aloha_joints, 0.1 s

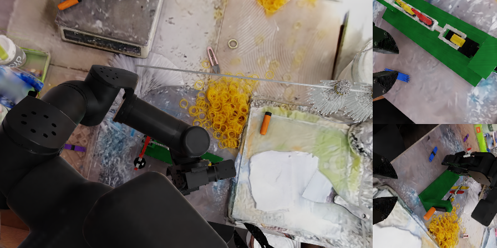R joints 29 -58 27 -91 -9 -28 31, 152 -194 110, 17 80 -57, 98 -21 0, 29. L joints -34 21 -86 -87 128 52 86, 125 58 68, -22 21 -95, -58 -81 -5, 29. Camera 144 18 1229, 12 11 -99, 67 -74 0
[-0.592, 0.366, -1.493, -1.526, 2.229, 0.909, 1.505, 0.28, 0.514, -1.016, 0.475, -1.597, -0.158, -0.482, 0.539, 0.27]

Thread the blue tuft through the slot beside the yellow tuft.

[-0.648, 0.194, -1.627, -1.294, 2.221, 1.031, 1.392, 0.29, 0.514, -1.016, 0.475, -1.597, -0.158, -0.482, 0.539, 0.28]
